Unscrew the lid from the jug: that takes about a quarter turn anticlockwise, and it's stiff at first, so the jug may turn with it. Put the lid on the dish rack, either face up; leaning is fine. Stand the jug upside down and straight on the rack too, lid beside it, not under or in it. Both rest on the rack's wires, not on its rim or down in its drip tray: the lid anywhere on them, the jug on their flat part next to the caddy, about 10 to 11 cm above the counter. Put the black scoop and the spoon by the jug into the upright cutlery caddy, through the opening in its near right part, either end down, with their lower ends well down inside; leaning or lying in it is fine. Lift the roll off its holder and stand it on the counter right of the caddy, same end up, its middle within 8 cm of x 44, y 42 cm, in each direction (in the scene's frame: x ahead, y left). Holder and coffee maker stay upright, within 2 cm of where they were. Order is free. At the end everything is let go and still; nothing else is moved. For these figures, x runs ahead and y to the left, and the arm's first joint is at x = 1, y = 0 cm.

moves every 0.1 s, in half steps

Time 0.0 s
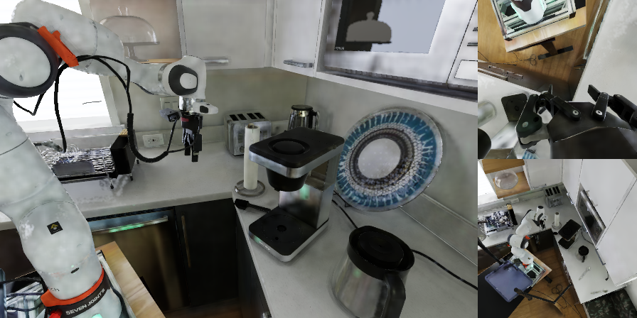C526 R452594449490598481453512587087e396503363

R521514503503512492500
R541530504505522481500
R559542504508532473500
R569550500508536469500
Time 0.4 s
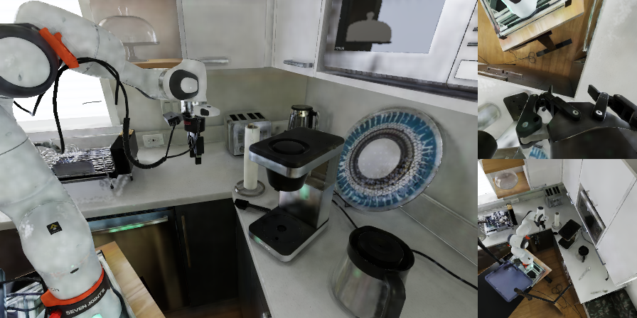C526 R458598451496599485463513592087e397503363

R570550498510540468495
R570550498510540468495
R569548500509540466494
R569548500509540466500
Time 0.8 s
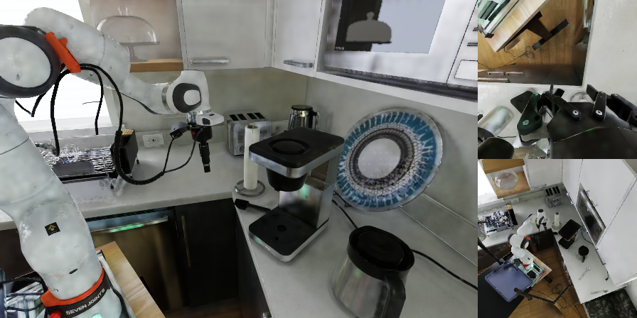C526 R468606451508599490484511598081e397503363

R567548502509540466500
R567548502509540466500
R569550502509538466500
R571552504510538468500
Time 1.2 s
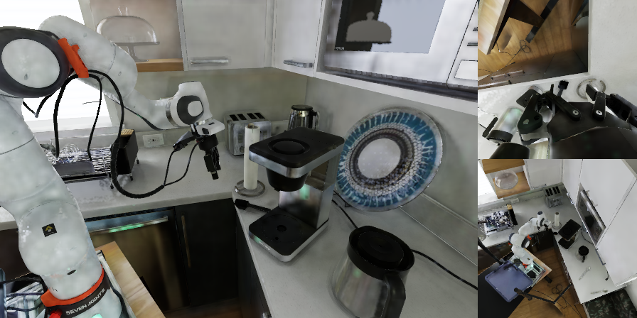C526 R478613451523597491506508600080e400504366

R571556502510534472495
R567558500509530476495
R561554499507524481500
R545540502504516487500
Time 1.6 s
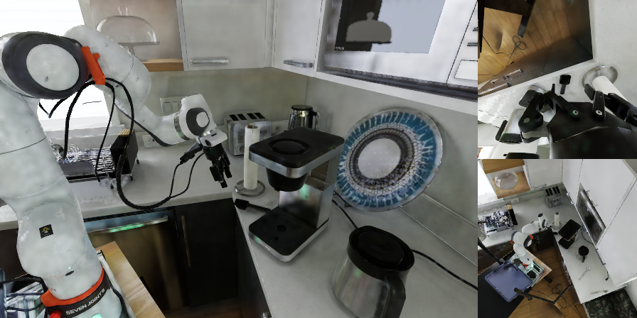C526 R487622451533594491521502598075e406505370

R535532501503510492500
R531524502503506493500
R531520502501504494500
R529518502
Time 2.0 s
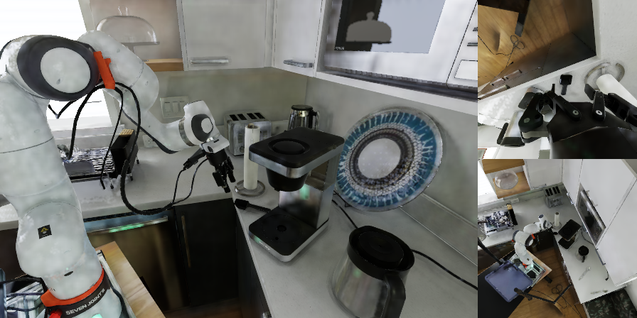C526 R490626450535593490524501597075e409506372

R527516502
R527514504
R527512504
R529512504
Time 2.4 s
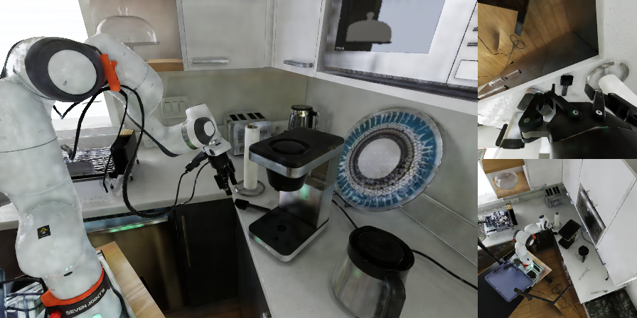C526 R491628450535593490524502597075e411506373

R527510504501502496500
R523506505
R519502505
R517500506
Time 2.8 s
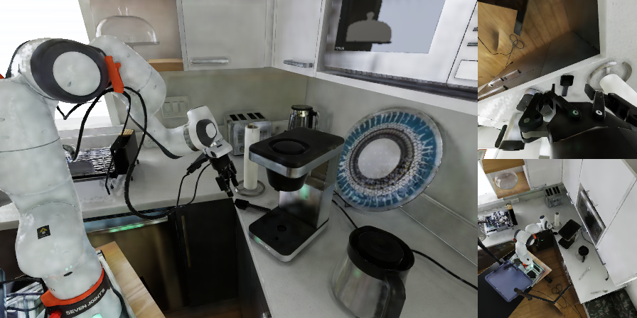C526 R493630450535593490525501597075e412507374

R517498506
R515498504
R512498502
R510498503
R510498503
R510498503
R510498503
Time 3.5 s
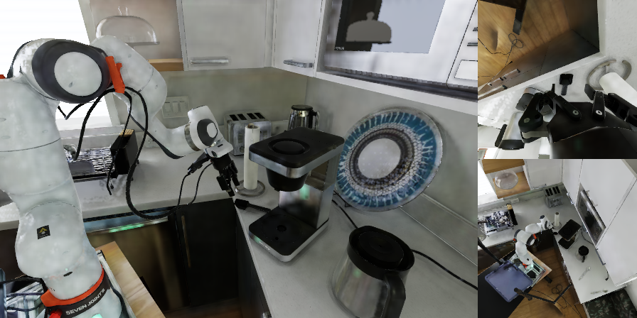C526 R494630450536593490525501597075e413507374

R508500503
R504502501
hold
hold
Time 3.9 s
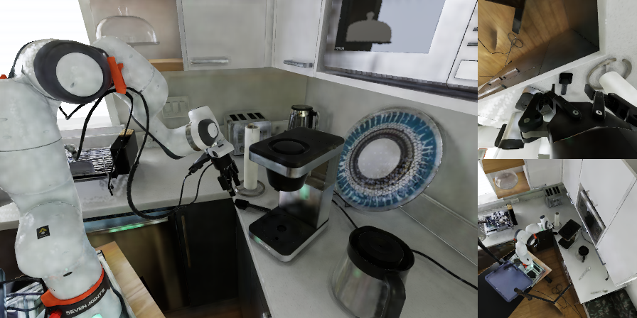C526 R495630450536593490525501597075e414507374

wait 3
R508526497
R511546492
R511550492
R511554490
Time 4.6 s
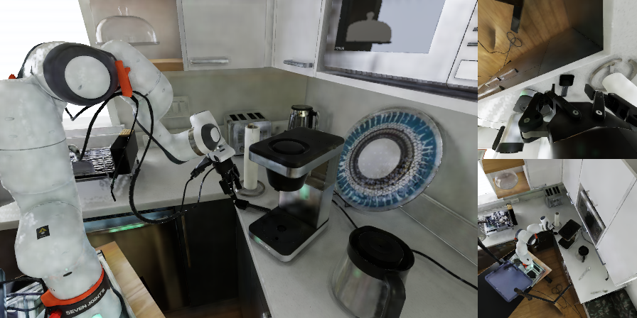C526 R496635450537592490525500597075e417509376

R509548493
R509542493
R507536495502498500500
R506524497
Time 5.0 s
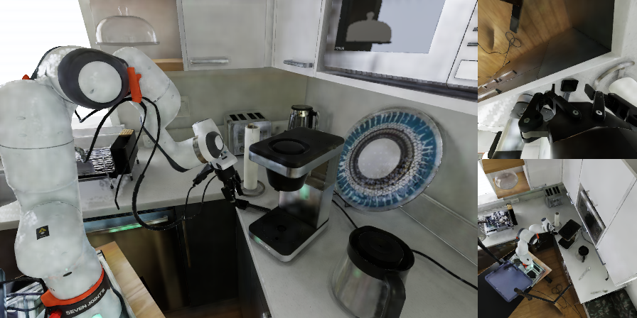C526 R498641449537593490525500597075e420510378

R506518497
R504516497
R506516497
R506518497
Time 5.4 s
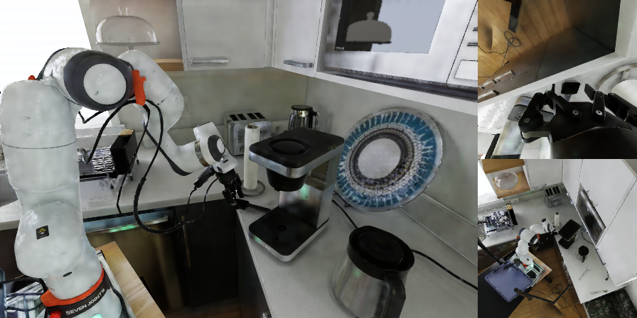C526 R498644448537593491524500597075e422511379

R506518499
R506514499
R504508501
R502504502
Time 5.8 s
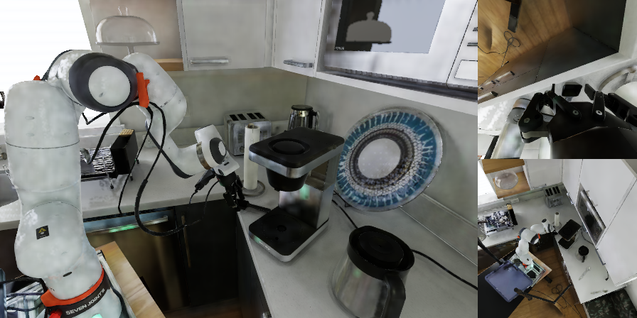C526 R499646448537593491524500597075e424512380

hold
hold
R502500500500500500460
R502500500500500500460
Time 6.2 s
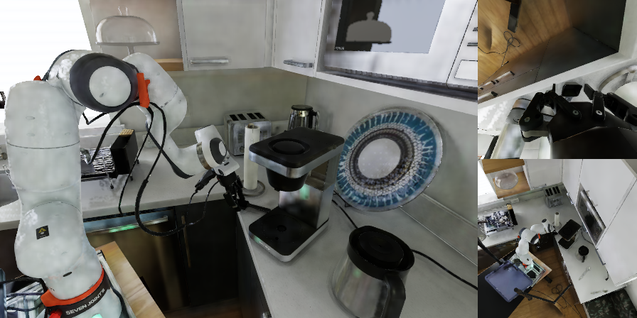C526 R499646448537593491524500597068e424512380

R500500500500500500460
R500500500500500500460
R500500500500500500460
R500500500500500500460
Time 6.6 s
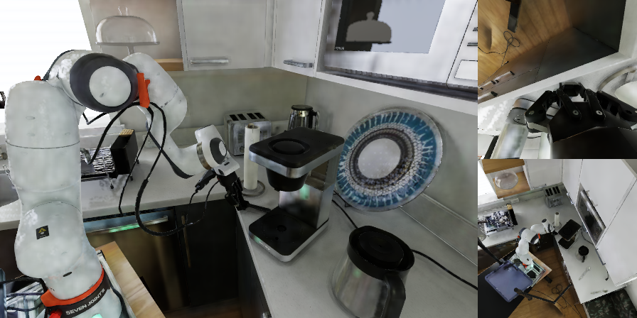C526 R499646448537593491524500597043e424512380

R500500500500500500460
R500500500500500500460
R500500500500500500460
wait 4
R490470503
R480440505
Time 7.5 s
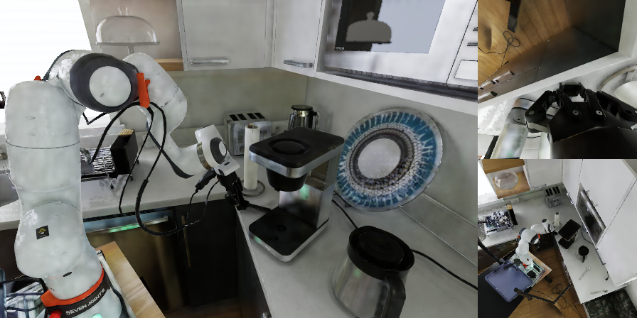C526 R500645448537593491524499597043e423512379

R469412507
R458390502
R461410494
R465440485494500503490
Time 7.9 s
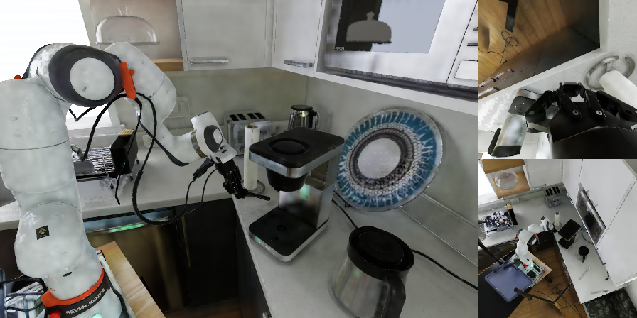C526 R498633452539592493525497597043e417509376

R469472478493500505490
R470492476493500507490
R473498480493498507490
R475496481495498505490
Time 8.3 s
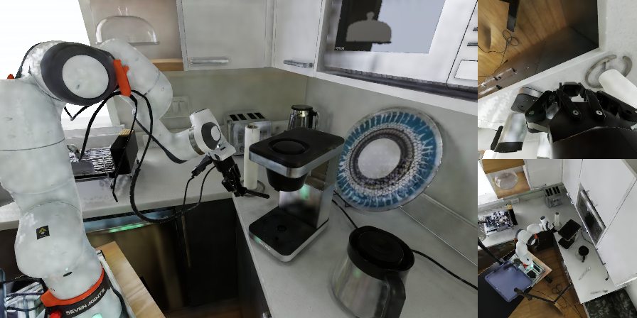C526 R497632451538592493525497597043e416508375

R475494483495500505490
R477494483495500505490
R477494483495500505490
R477494483495500505490
R477494483495500505490
R477494483495500505490
R478492487497498505490
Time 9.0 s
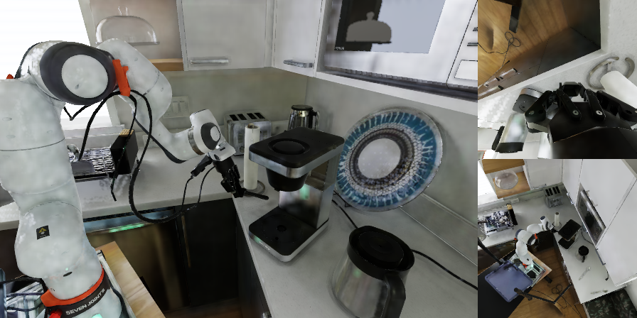C526 R497632450537592492525499597043e415508375

R482490490
R489492494
R495494495
R497498496
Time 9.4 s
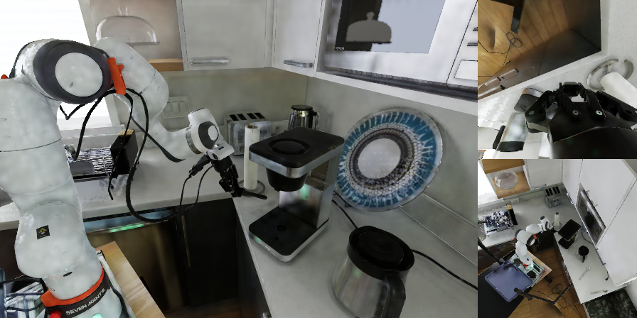C526 R495631449537593491524499597043e414507374

hold
hold
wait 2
R471462494502500512490
R442424490505500523490
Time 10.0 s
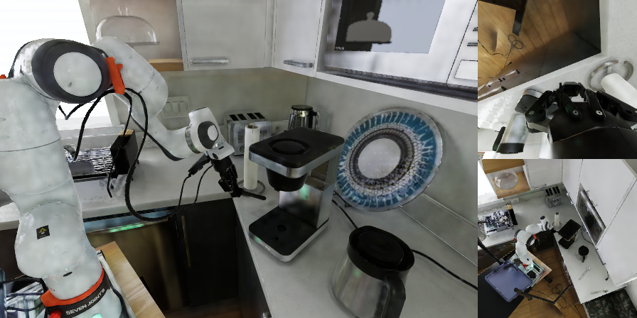C526 R494631449535593491524500597043e413507374

R421390487509500531490
R411368485509498533490
R403368486509496535490
R398376493509496537490
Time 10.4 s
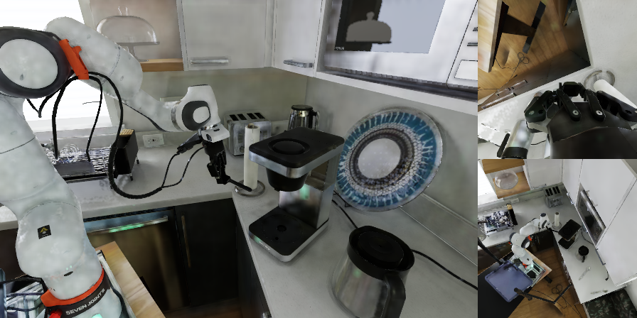C526 R478613448513599496524501597043e399504365

R398388507510494539490
R398398521510492539490
R412420533507490535490
R425438539505490532490
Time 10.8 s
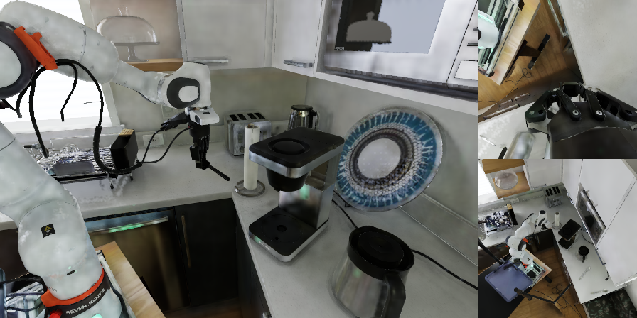C526 R460597450493600500519501598043e391503358

R435450542504492530490
R464468531503496522490
R467474535501496520490
R462476542501494522490
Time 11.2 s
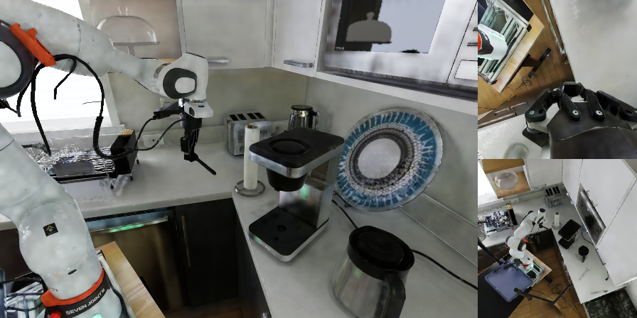C526 R449592454481598502514501599043e391503358

R451474552501492524490
R470480545501496518490
R470482547499496520490
R465480550499494522490
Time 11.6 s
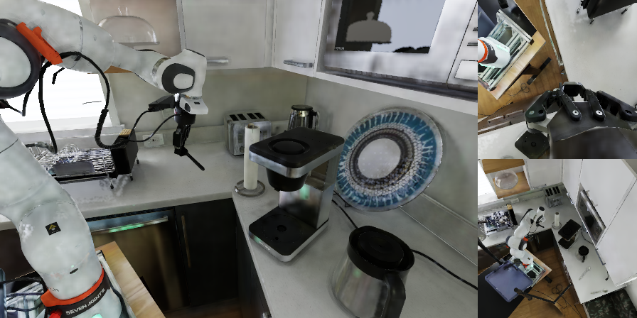C526 R439588459470595502509500600043e393503359

R454478557500492526490
R471484549499496518490
R469484551499494518490
R463482552499494520490
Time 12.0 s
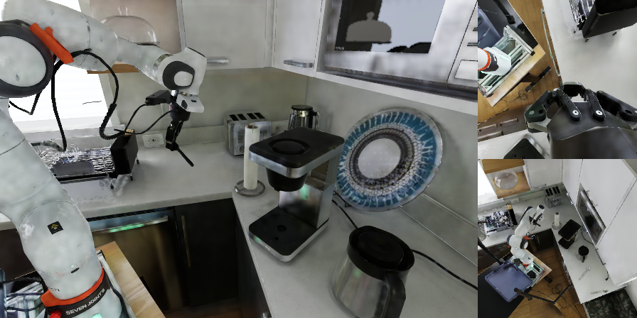C526 R429584464460592502503500600043e395503362

R452476558500492524490
R471484549499496518490
R471484551499496518490
R465484554499496520490
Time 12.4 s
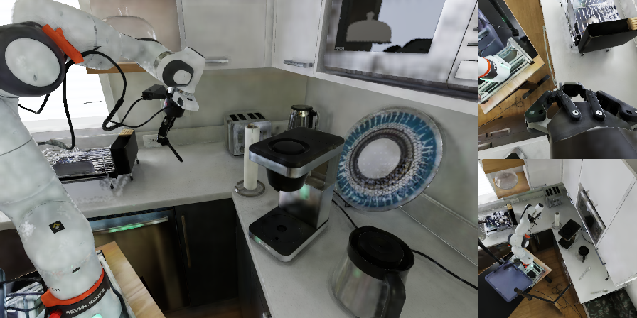C526 R421581469451587501499499600043e397503365

R454480559500494524490
R471486549499496518490
R469486551497494519490
R465484554497494521490
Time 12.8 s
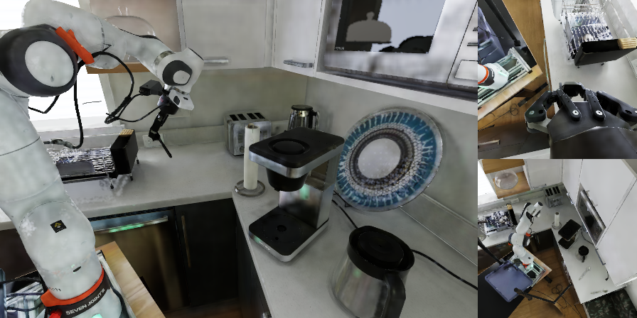C526 R410577475441581499494496600043e400504369

R454480561498494525490
R471488551497496519490
R469488553497496519490
R466486556497494521490
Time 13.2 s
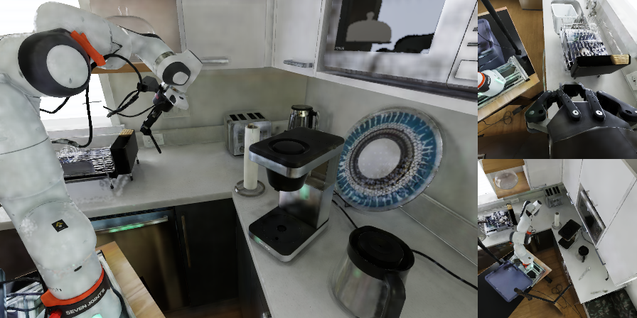C526 R401573480434575497489495599043e402505372

R454480561498494525490
R471490553497496519490
R470490555497496519490
R466488558497494521490
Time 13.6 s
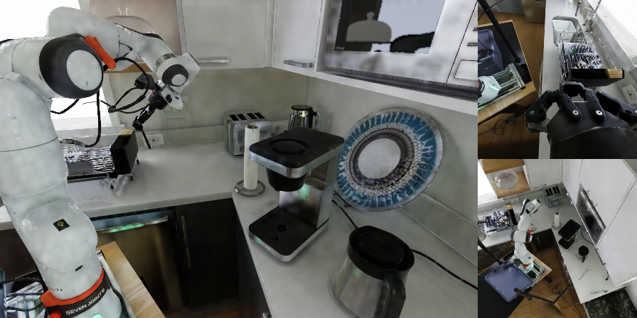C526 R390569486425566494484491598043e405507378

R455482563497494523490
R471490553496496517490
R470492555495496519490
R464488558495494521490
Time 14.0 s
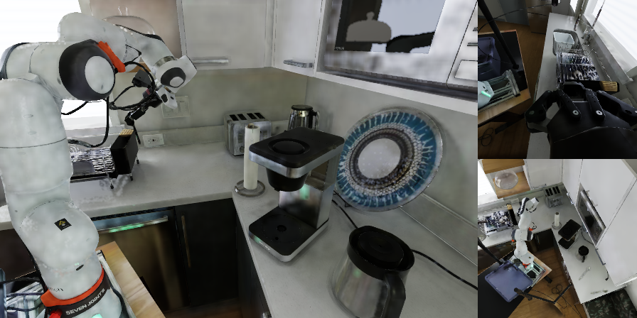C526 R381565491419558491480488597043e407509383

R455484565496494525490
R470492557495496519490
R466496556494496517490
R462496556494496517490
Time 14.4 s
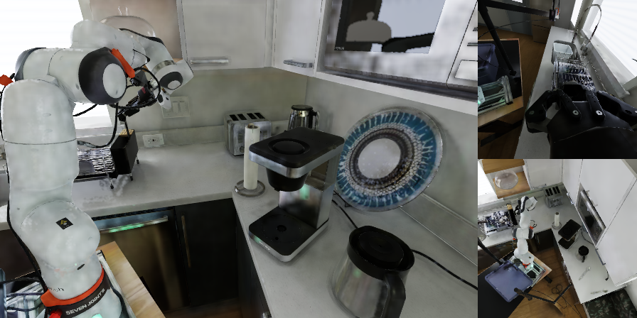C526 R371562496414549487477484596043e409512389

R458496557495496519490
R476502546492498513490
R481512539491502509490
R487518532491504505490
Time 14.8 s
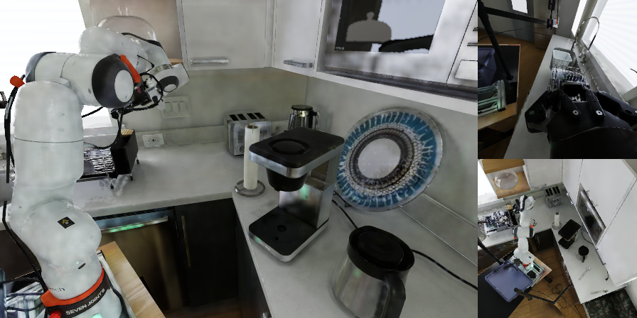C526 R364560499411543484474481595043e410514393

R486522528492504503490
R488522528492506501490
R492526527494506499490
R496528529494508499490
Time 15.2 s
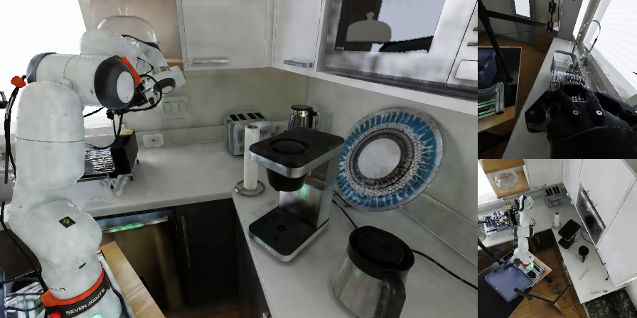C526 R359560499410540481472481594043e410515395

R500530528493510497490
R500532528493510497490
R500534526493512497490
R500534524493512497490
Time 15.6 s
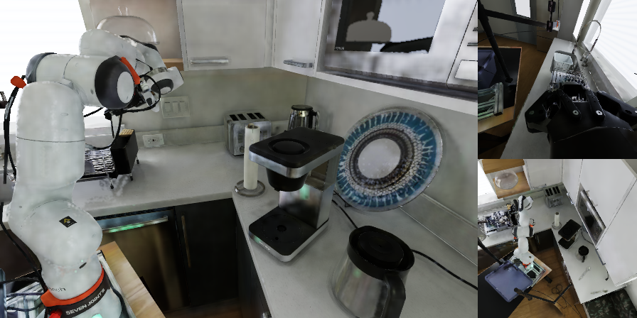C526 R356561499410540481472481594043e410515395

R503532524493512497490
R509530523493510497490
R514528524493510497490
R516526524493512497490
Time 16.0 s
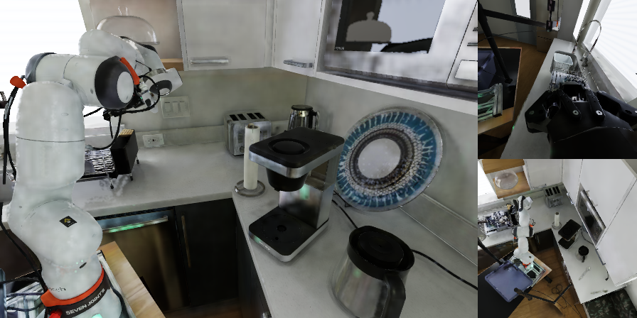C526 R355562499410539481472482594043e409515395

R516526524493512497490
R516526524495512497490
R516526524495510495490
R518526524495510495490
R518526524495510495490
R518526524495510495490
R518526524495510495490
